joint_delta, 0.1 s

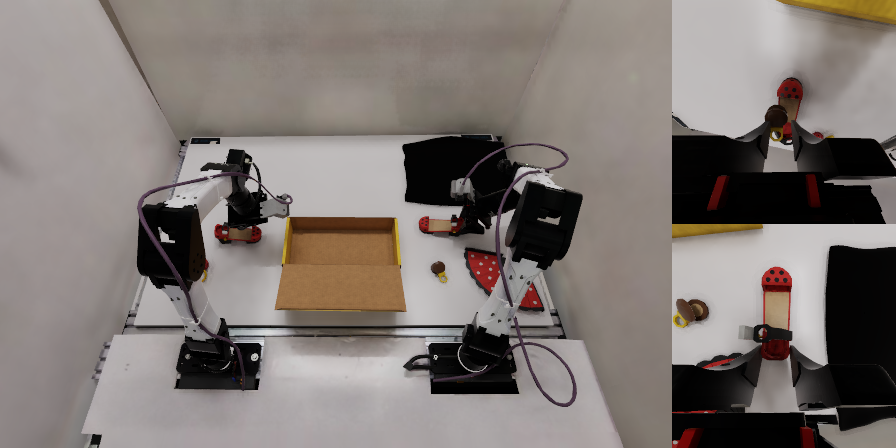R joints -20 118 83 -62 -43 -103, 370 -342 48, 14 66 -74, 98 -18 3, 38. L joints -6 104 75 -51 4 78, 368 286 81, 19 -9 -98, -98 -9 -19, 34. Camera -209 2 946, 54 2 -84, 1 -100 -2

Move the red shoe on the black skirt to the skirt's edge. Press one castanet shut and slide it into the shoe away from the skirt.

R497506501497487493489 L498523503468492509489
